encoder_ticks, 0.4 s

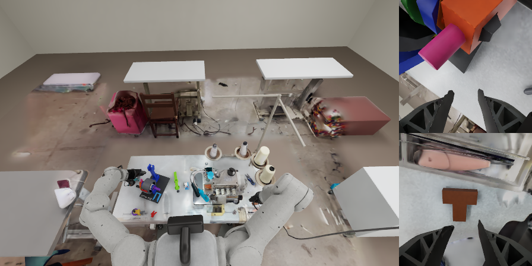R joints 47 -48 -117 -108 -57 2 -9, 316 -434 58, 27 5 -96, -15 99 1, 32. L joints 5 -38 42 -49 51 -36 34, 548 357 79, 44 -52 -73, -5 80 -60, 33. Camera -71 -56 1216, 66 -2 -75, -5 -100 -2
2581,1496,715,824,1399,2066,1942,32,2100,1620,2530,1489,2627,1639,2431,33

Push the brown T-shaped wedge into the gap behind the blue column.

2579,1491,709,824,1400,2068,1941,34,2100,1620,2530,1489,2627,1639,2431,34
